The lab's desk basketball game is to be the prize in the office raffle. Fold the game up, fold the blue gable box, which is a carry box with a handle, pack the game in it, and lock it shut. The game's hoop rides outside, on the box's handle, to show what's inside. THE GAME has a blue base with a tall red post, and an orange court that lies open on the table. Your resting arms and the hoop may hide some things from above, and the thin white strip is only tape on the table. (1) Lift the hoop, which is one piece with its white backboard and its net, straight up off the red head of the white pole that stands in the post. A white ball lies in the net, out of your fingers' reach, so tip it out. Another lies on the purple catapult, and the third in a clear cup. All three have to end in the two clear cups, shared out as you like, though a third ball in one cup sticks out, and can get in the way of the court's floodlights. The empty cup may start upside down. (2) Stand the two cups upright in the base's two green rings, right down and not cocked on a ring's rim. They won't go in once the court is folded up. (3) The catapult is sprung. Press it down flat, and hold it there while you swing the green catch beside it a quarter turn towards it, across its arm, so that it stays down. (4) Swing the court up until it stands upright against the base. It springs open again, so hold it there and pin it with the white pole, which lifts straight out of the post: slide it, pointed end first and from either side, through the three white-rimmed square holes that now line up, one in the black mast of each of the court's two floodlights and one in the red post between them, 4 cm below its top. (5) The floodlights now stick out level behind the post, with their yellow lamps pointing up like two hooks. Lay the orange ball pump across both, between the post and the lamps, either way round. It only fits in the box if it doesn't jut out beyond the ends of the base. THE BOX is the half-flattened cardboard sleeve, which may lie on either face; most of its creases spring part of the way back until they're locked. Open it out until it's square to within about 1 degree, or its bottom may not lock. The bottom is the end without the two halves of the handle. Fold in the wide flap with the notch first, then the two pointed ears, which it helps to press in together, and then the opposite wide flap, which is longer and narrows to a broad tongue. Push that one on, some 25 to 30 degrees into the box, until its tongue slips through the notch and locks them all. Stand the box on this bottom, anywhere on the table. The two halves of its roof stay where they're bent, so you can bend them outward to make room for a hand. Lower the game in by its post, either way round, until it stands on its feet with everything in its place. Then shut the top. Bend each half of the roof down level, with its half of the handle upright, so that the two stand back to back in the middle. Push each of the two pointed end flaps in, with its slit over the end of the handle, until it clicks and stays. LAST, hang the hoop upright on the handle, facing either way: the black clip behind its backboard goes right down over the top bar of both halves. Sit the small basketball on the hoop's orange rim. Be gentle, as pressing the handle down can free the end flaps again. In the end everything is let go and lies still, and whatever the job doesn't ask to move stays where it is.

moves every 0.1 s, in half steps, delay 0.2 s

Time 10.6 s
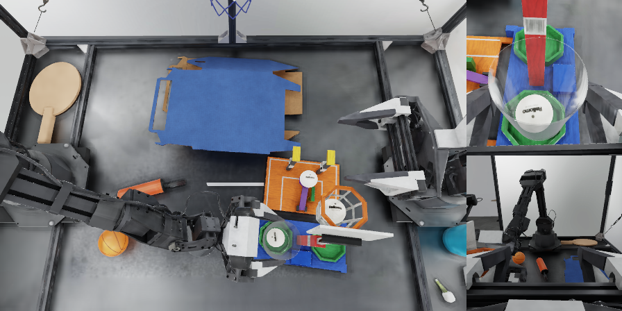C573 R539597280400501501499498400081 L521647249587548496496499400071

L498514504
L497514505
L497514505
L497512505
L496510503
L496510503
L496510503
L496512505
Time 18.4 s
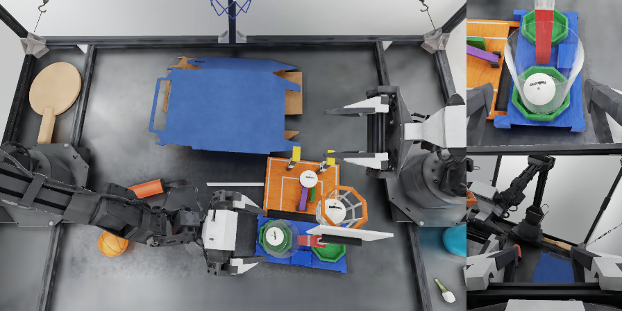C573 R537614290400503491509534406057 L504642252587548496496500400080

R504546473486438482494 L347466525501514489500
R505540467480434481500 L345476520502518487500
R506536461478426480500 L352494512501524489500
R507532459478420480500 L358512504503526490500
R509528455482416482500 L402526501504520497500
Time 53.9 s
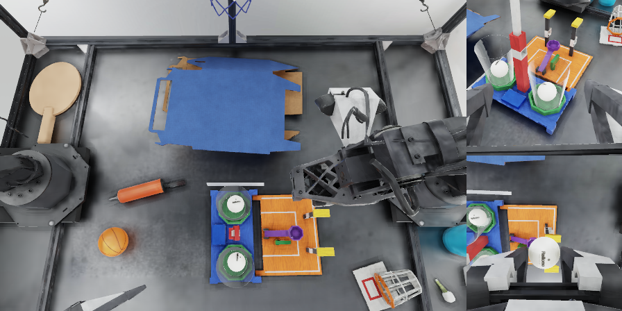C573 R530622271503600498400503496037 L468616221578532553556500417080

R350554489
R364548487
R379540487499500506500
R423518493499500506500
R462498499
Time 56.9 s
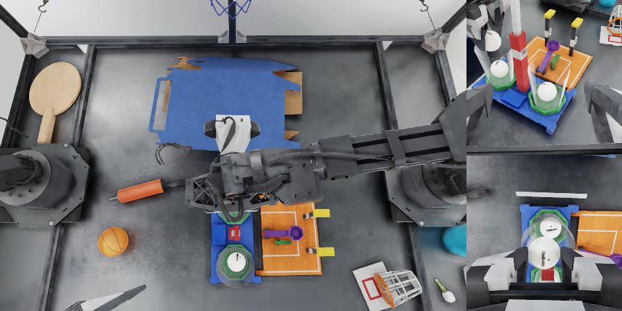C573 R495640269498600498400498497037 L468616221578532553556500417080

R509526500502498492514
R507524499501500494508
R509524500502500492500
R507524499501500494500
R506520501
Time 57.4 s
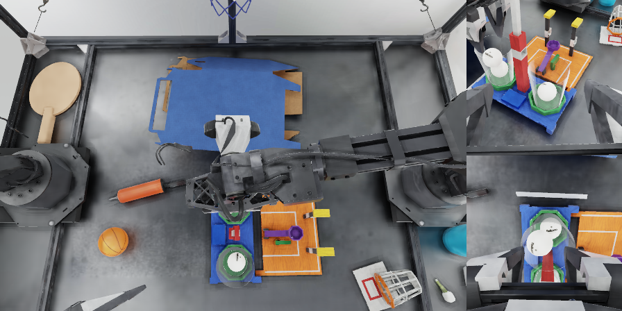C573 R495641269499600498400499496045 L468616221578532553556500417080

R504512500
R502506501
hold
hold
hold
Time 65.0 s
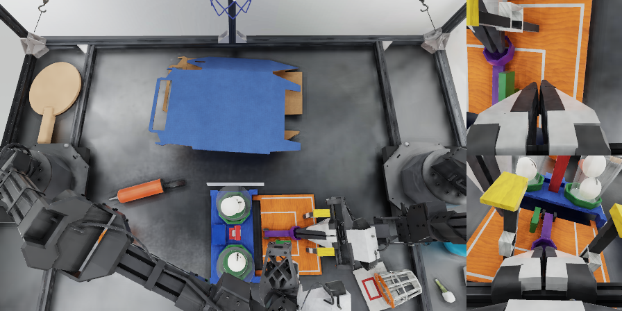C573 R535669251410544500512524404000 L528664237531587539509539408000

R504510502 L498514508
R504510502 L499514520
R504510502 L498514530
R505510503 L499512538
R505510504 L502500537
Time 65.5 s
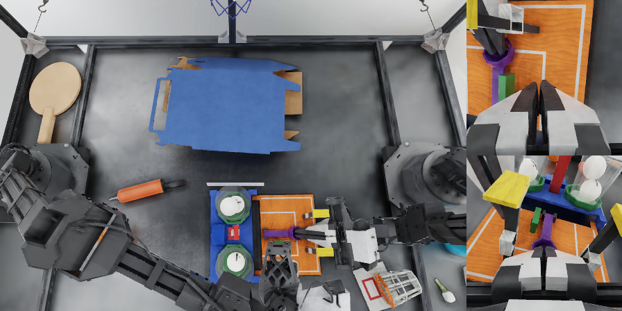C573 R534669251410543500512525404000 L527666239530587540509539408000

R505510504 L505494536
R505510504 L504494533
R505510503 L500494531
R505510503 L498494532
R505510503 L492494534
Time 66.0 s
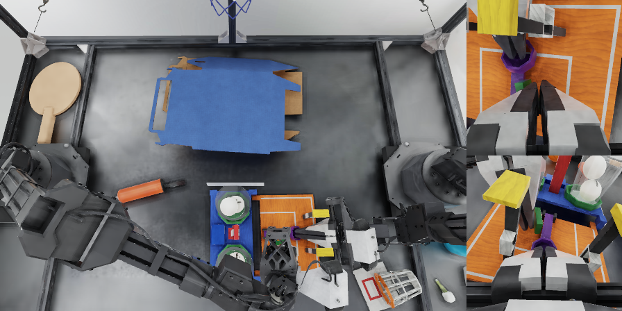C573 R534669251410543500512525404000 L528666246530587540510539408000

R505510504 L490494535
R505510504 L492498525
R505510503 L497500512
R505510503 L498500504
R505510503 L496502503
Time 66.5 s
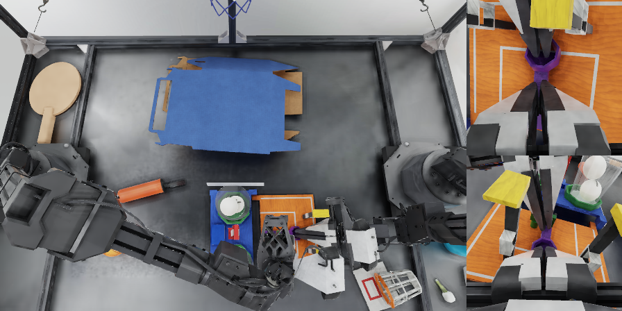C573 R534669251410543500512525404000 L527665251530586540510539408000

R505510504 L496502503
R505510504
R505510504 L496502503
R505510503 L496502503
R505510503
R505510503
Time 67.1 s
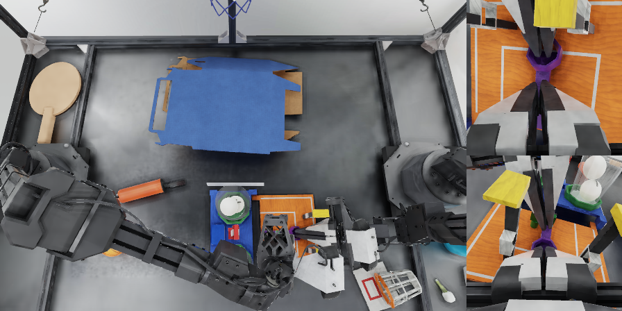C573 R534669251410543500512525404000 L527665251530586540510539408000

R505510504
R505510504
R505510504
R505492503495502496500 L504486493
R506474501488506497500 L508470488
R511464501484512497500 L507436463
R518462500483514498500 L504410437
R540468495485522499500 L500386442499502493514
R561472494485530499500 L493374450500504491507
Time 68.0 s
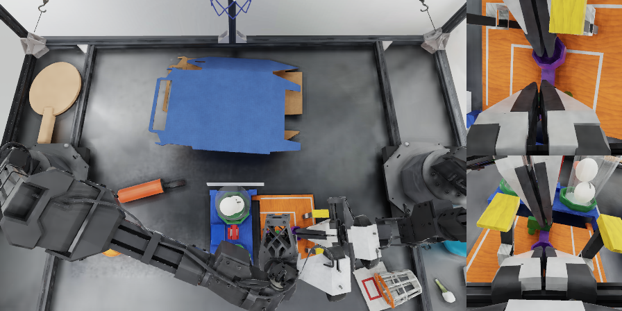C573 R534663251410544502506516401000 L527656249528587541511540409000

R581472489485538499500 L494354472500502487505
R590470489482546500500 L497332487498500481500
R567472482486538502500 L496326498497500479500
R544478479492528503500 L492328498497500479500
R520476463498526508500 L486346497497502479507
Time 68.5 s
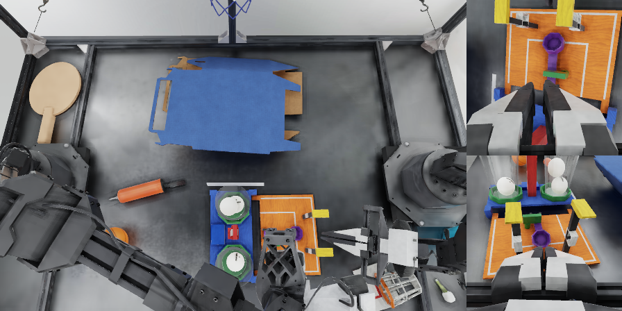C573 R549657248413544522478504403000 L524628244533585541512539409006

R512472444503524513500 L483366494498502477507
R507482454505514509500 L477380493497504474512
R505492476503504504500 L473386496497504474508
R502498492 L462398497494504471512
R501498494 L453412499493504468508
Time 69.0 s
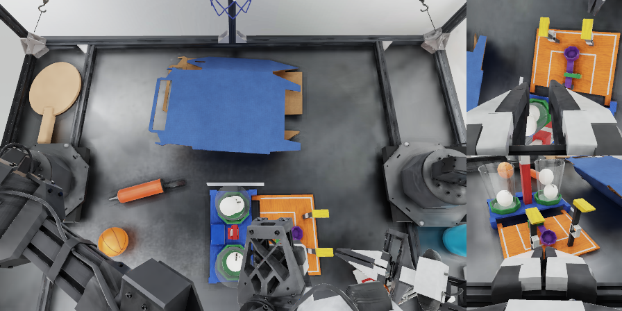C573 R551653241415539535462502407000 L519600245546580538517535408019

R501498494 L448436501493508468511
R501498494 L448458501494510471508
R503498495 L440486504493512470512
R502498496 L431506504490512466508
L422532504485520463509
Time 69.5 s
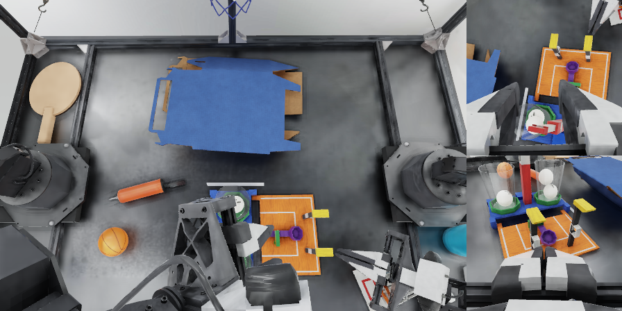C573 R551653241415539535463503407000 L506586248564570532520525405037

L418554504484526461506
L428582502482530464500
L439604497480532468500
L469582491491524482500
L491550491500514496500
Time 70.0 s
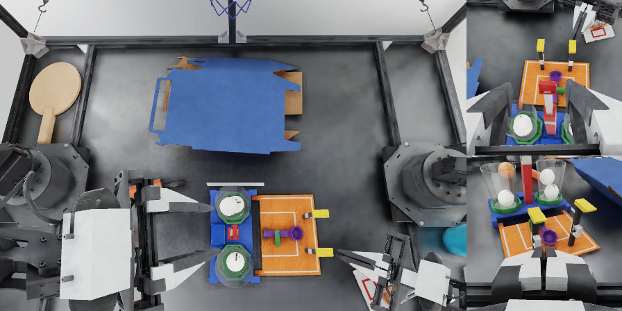C573 R551653241415539535463503407000 L487596252586550510510503401046

L506526492504506502500
L508520493
L510520494
L512520495
L510518494
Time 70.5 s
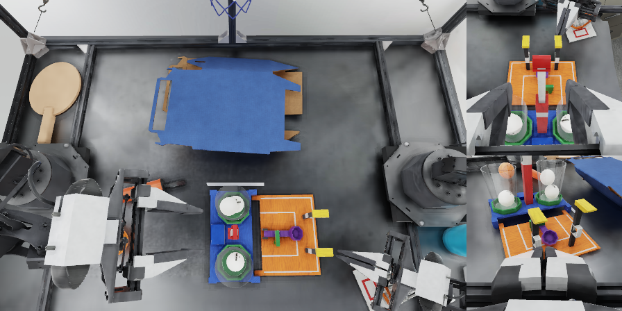C573 R551652241415539535463502407000 L485600252588547505505501400046

L506510496
L504506497
hold
hold
hold
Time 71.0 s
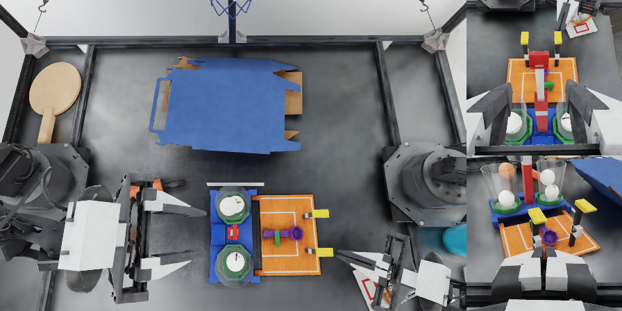C573 R551652241415539535463502407000 L486603251587548505505502400046

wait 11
R481498502 L524512501
R463496507 L547526503
R458496508 L549528504498500499500
R462496510 L538522503
R474496503 L525510499
R479494501 L519506498
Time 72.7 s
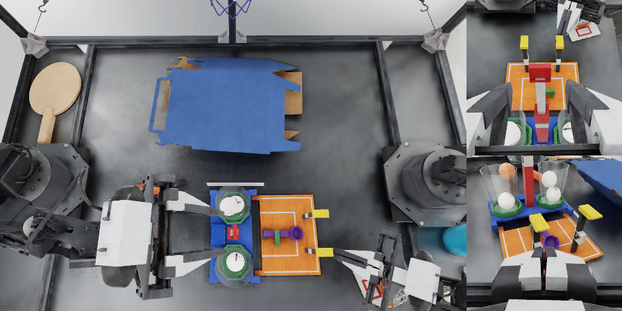C573 R546653242415539534464504407000 L494607252588548505505502400046

R483496498 L513504500
R483494498 L511504501
R487494498 L506502501
R490496497
R493496496
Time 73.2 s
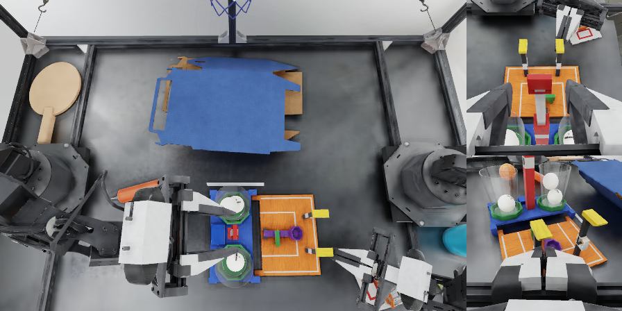C573 R544652242415539534464504407000 L497608252588548505505502400046

R492496498
R492496498 L500498500498502499463
R492496498 L500498500498502499463
R494496499 L500500500498500499476
R498496499 L498500499500500500490
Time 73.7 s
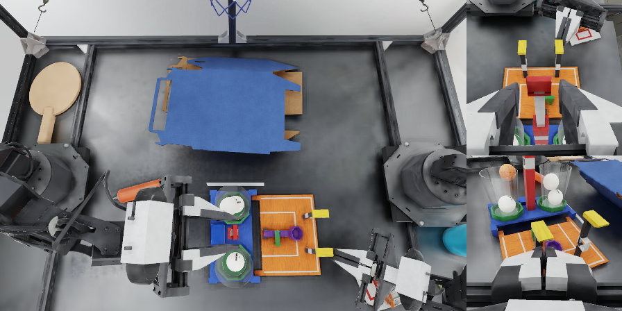C573 R544652242415539534464503407000 L497608252588547504504501400020

L497502501500500500490
L498502499500500500490
hold
hold
hold
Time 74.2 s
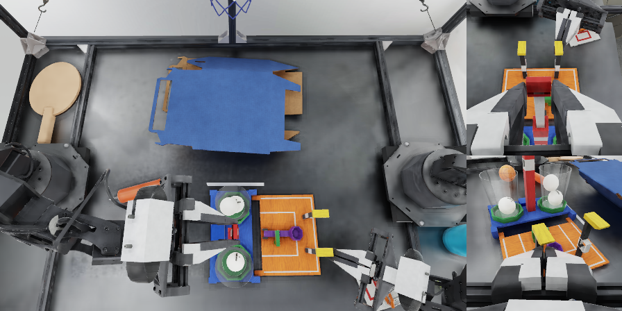C573 R543652242415539534464503407000 L497608252588547504504501400020

hold
L498480499
L498458499
L500434500497500501490
L500418500496498500490
L501438503492494503490
L502462505489492504490
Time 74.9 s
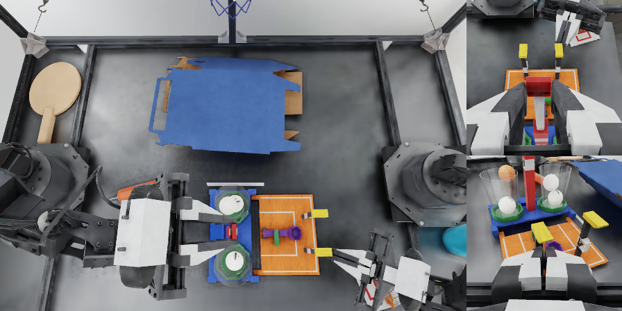C573 R543652242415539534464503407000 L497601252587549504504502400020

L502480505489492504490
L502488505491492505490
L503494517481482515490
L502500528472472526490
L502502541463462535490
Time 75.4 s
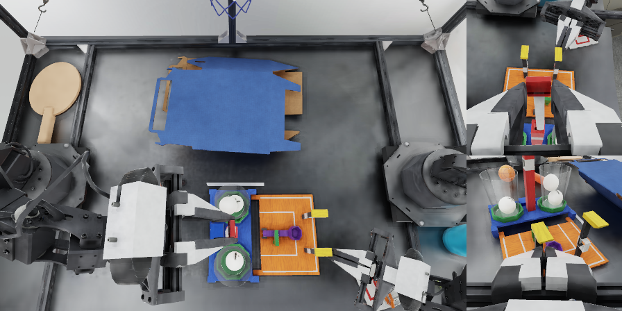C573 R543652242415539535464503407000 L496597254582557507514492401020

L501502547459458538490
R489486499 L501498552456456539490
R479470498499500497500 L501494556456458541490
R464454500496502494500 L502490563456458541490
R455446500495502493500 L502488568456458541490
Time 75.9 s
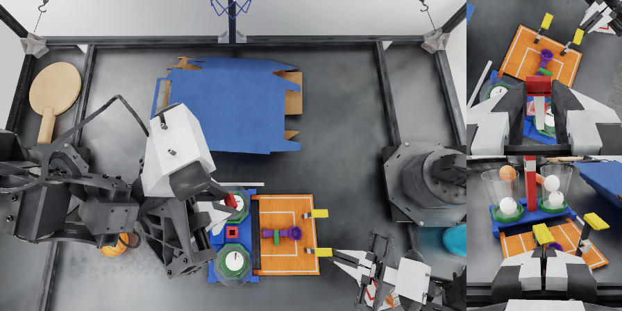C573 R541649242415540534464504407000 L496596265558581509550473418020

R446446500493502492500 L501494572456458539490
R442448500495502493500 L499498571456458539490
R438452499494500495500 L498510568455458538490
R436454500494500495500 L499520566455458538490
R430460497493500492500 L500542560456458541490
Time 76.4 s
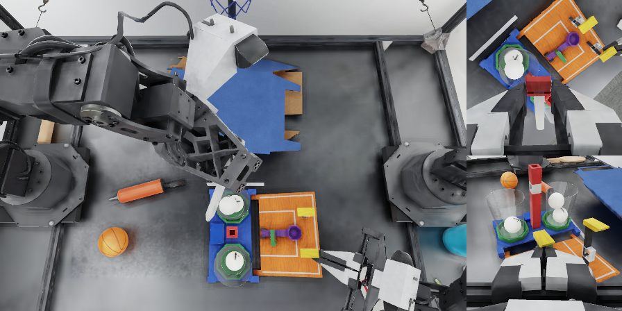C573 R531639242418546534464504407000 L496597280532595496579472446020

R428464496491500491500 L500556555456458541490
R424470496490500488500 L499586547456460539490
R424476496490500488500 L499604539456460534490
R420486494490500484500 L498620530464466529490
R420494494489500481500 L497630521470472525490
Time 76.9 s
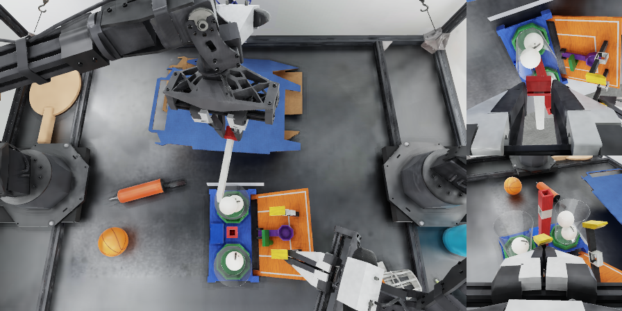C573 R516632241422554532464504407000 L497612293507596472598488483020

R419502496488500479500 L497620512474478521490
R422508495486500478500 L497610505478482518490
R427514495486502478500 L499566502486488511490
R432520493487502480500 L500528500492494503490
R440524495489500481500 L500502496
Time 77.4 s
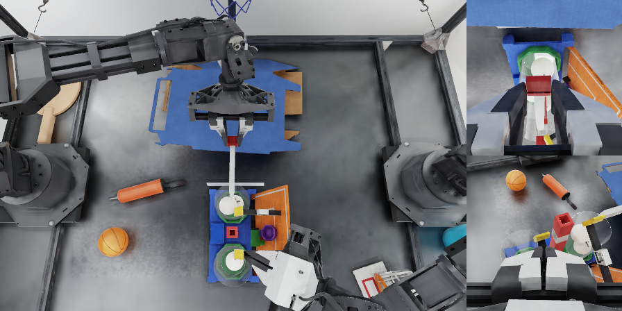C573 R500633241433569529465504407000 L497637298498590457600502500020

R446528496488500483500 L498498495
R453526497489502486500 L498498495
R459524498491502487500 L499496497
R475516497493502492500 L499496497
R488508497
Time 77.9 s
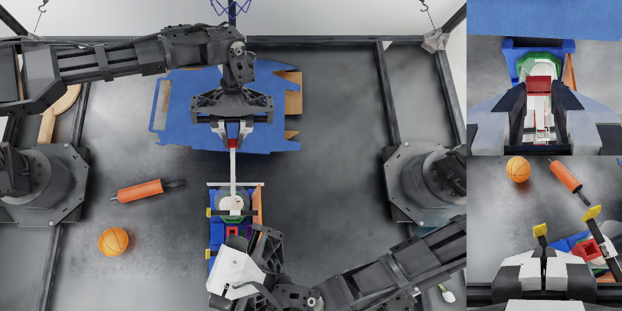C573 R488638241443578525465504406000 L497638298498590456600502501020

R495508497 L500496500
R496510498 L500494500
R496508498 L500496500
R496508498 L500496500
R496510498
R496508498
R496508498
R496508498 L502496501
R496508498 L502496501
R496508498 L502496501
R496510498
R496508498
R496508498
R496508498
R496508498 L501500494
R496508498 L500504487
R496508498 L500504482
R496510498 L499506479
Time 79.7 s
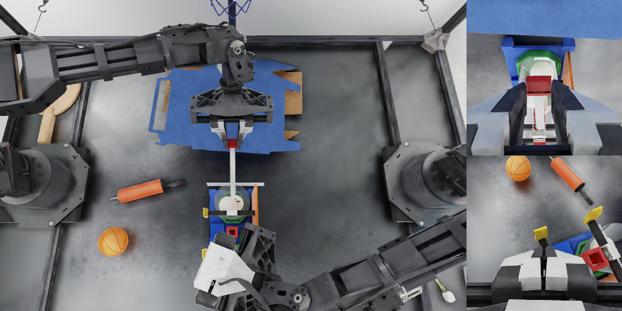C573 R488638241444579524464503407000 L497638298499589455600502501020

R496508498 L499506470
R496508498 L498506463
R496508498 L498504454
R496508498 L499506448
R496508498 L499506444
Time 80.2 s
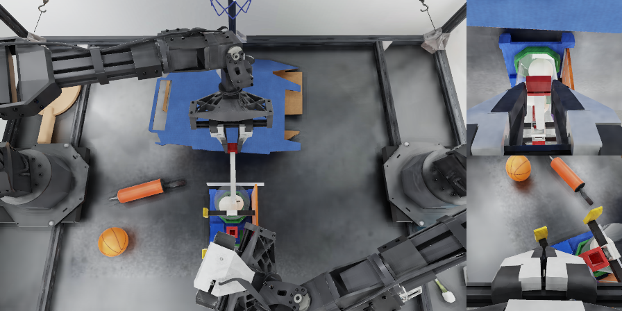C573 R488638241444579524464503407000 L497638293500590455600501501020

R496510498 L499508439
R496508498 L500506436
R496508498 L501506429
R496508498 L502506428
R496508498 L499506433
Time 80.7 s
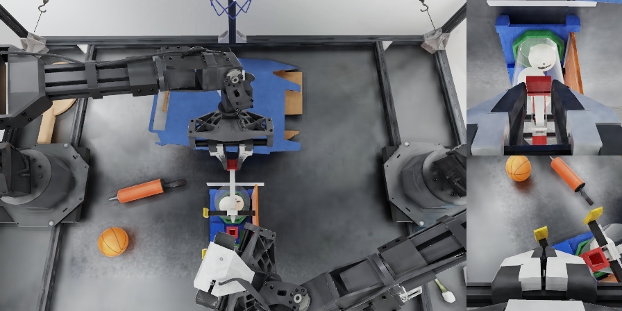C573 R488638241444579524464503407000 L497639283499590456600501501020

R496510498 L500506437
R496510498 L499506439
R496510498 L500506451
R496508498 L500506460
R498508499 L499506470
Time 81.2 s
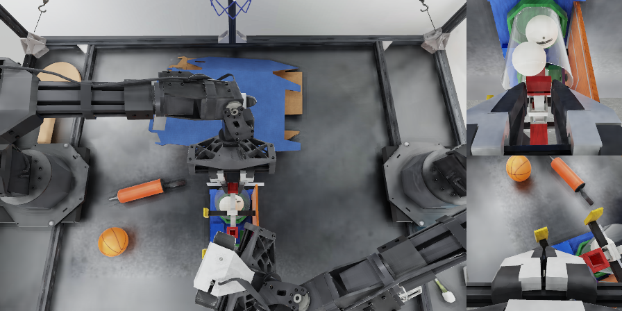C573 R487638241444579524464503407000 L497639272499590456600501501020

R498508499 L499504475
R498508499 L498506477
R498508499 L499504479
R498508499 L498506481
R498508499 L499506484
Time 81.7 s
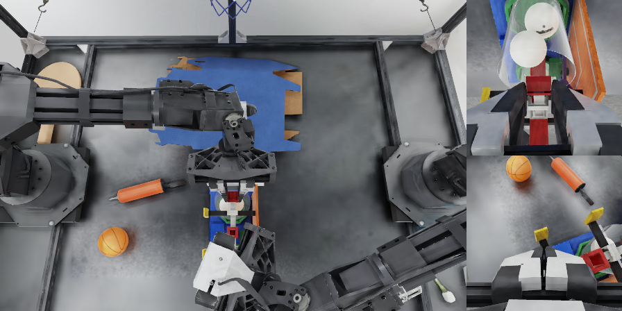C573 R487638241444579524464503407000 L497639269499590456600501501020

R498508499 L498504486
R498508499 L499504488
R498508499 L499506488
R498508499 L498504490
R498508499 L498504495
R498508499 L497504496
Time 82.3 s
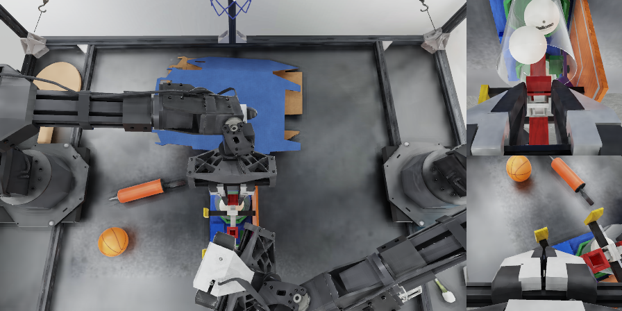C573 R487638241444579524464503407000 L497639268499589455600501501020

R498508499
R498508499
R498508499
R498508499
R498508499
R498508499
R498508499 L499500497
R498508499 L500500496
R502494496 L500500491
R504480495 L500500491
R516474490 L501500494500500500514
R524466487 L502500496500500500513
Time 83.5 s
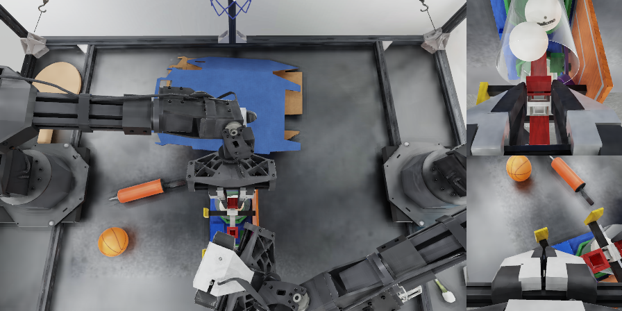C573 R488638241445580524464503407000 L497639266499589455600502501021

R557444470 L501460521500500500521
R587426458497496505500 L500416540498500499513
R610414458500492500500 L501414543499502497508
R618418469505488494500 L499436539503502495500
R623424504513478482500 L497466525503504495500
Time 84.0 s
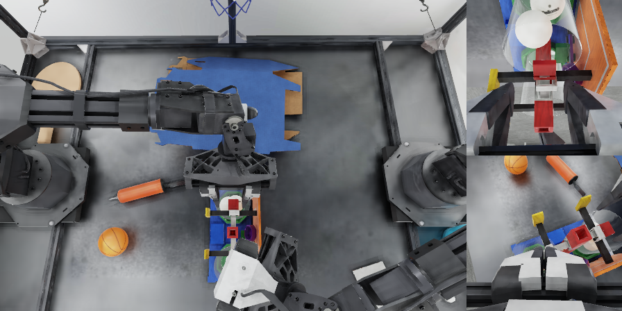C573 R503628236447581525465506407000 L496630269497589455600503499043

R627428531520470472500 L497480516504504493500
R615436556521466466500 L479490512510516489500
R602446570519464465500 L458496513516526486500
R583458590515462465500 L429498509521538484506
R571464609510462465500 L411498505524546483506
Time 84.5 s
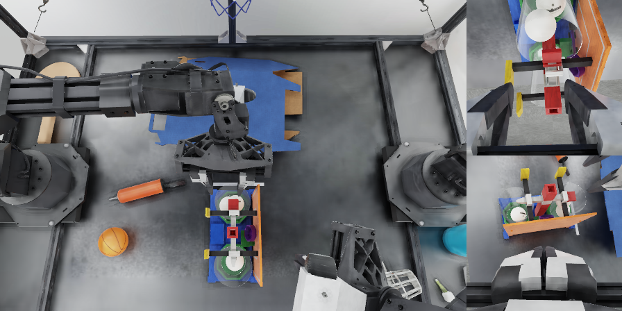C573 R526616243460588527491525404000 L492627272498592460599498490044

R559468625507464468500 L391496504524550483505
R552472630503462470500 L378496507524552483500
R542480637501462476500 L376500508522550486505
R536486640499464479500 L380504508521548488500
R529490641496464485500 L379518510523550489500
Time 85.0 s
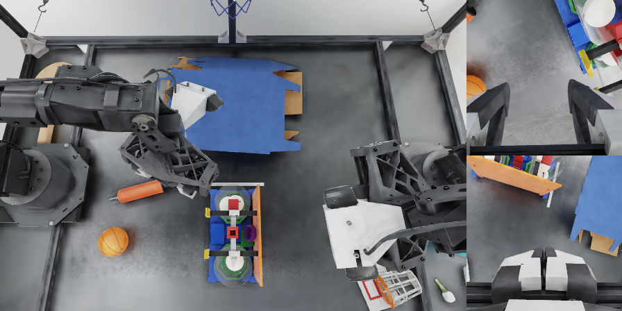C573 R540608270476595522530529409000 L467625272499597477587490453052

R524496641494464486500 L376528508523554489500
R517502642493466488500 L383550507522560491500
R508504642493466492500 L387570507524562492500
R497506641492466498500 L409602509523560494500
R492512643491466500500 L427622509521556494500
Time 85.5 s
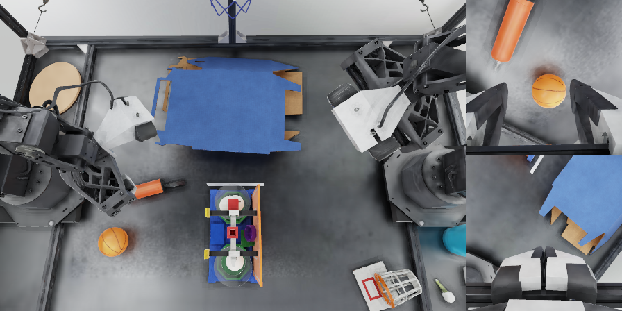C573 R546608303483598512561520423000 L440631273504600494558493419054

R483520643493464505500 L447626508517544497500
R478528641494464508500 L461618507514536498500
R471540637495462511500 L479578506508522502500
R465550634496462513500 L491540505505510504500
R456564626498464517500 L497518505504502506500
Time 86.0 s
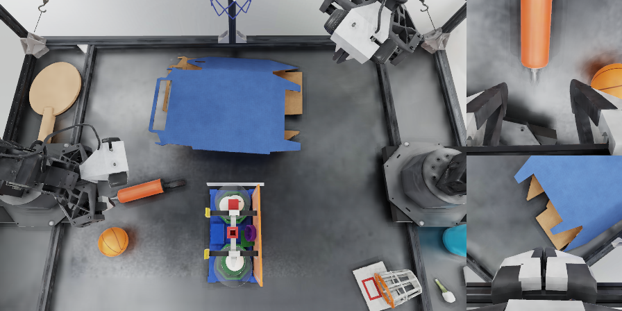C573 R545614334481598501582516445000 L428653273510599502529499404054

R451574618502464519500 L496514505504502506500
R443586603504468520500 L498512504504500506500
R439594593506470521500 L498512504504500506500
R434602579506476519500 L499508502
R431604573508480520500 L500504500
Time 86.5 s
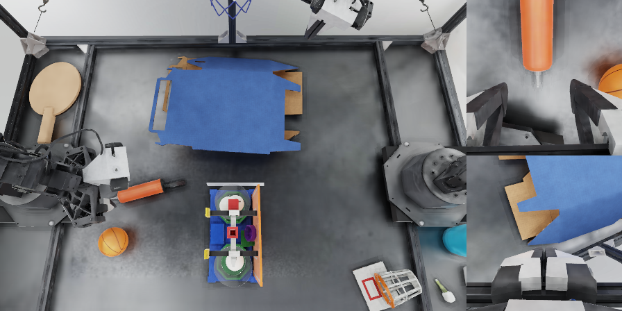C573 R537634359471595493592526471000 L428655274508600504528501404054

R432596560507484517500
R438584554508486515500
R441576547509488513500
R444572546509490513500
R460540532505494512500
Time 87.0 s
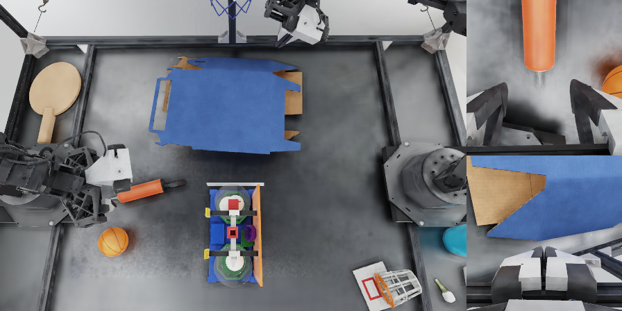C573 R524660372463592492592536488000 L427656274507600504528502404054

R475508514503498508500
R485486508504500506500
R488482505504502506500
R488482505
R491482505
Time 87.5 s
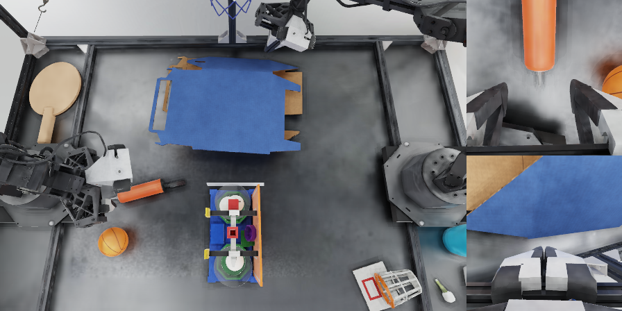C573 R521665375461592492592538490000 L427656274507600504528502404054

R494484504
R494486504
R496488503
R497488501
R497490501
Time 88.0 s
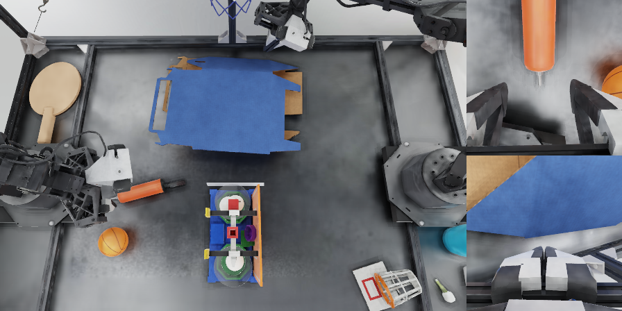C573 R520665375459591493591540489000 L428656274507600504528502404054

R498492499
R498498499
hold
hold
hold
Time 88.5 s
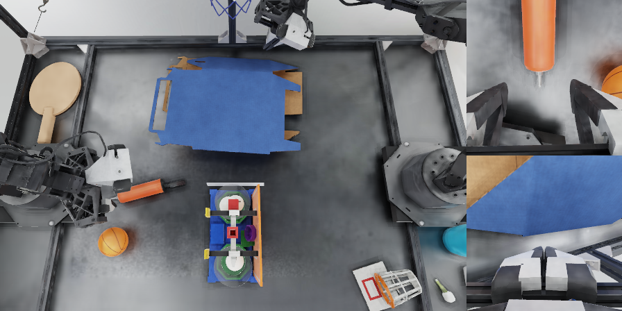C573 R520663375459591493591541490000 L428656273508600504528502404054

L504530502
L507560504
L501566503
L496556505
L493540505
L492530507
L490524506
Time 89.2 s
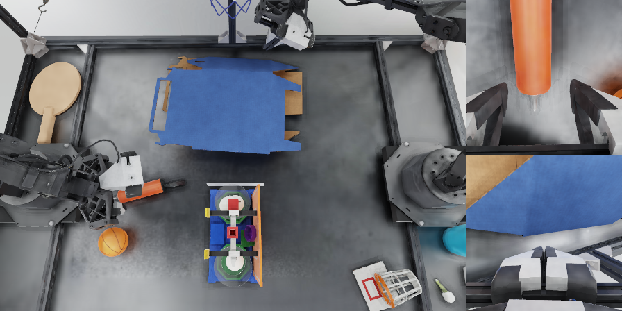C573 R520663375459591493591541490000 L430666273508600504527502404054

L490520506
L488514507
L488512507
L488508505
L488506505
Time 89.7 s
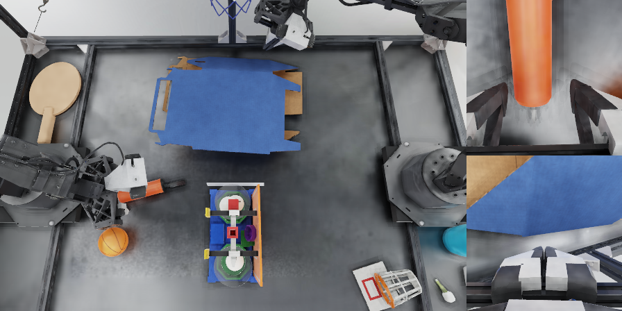C573 R520663375459591493591541490000 L431668273509600504527502404054

L486508506
L488506505
L491504505499498502464
L494504504499498502464
L497502501500498500477
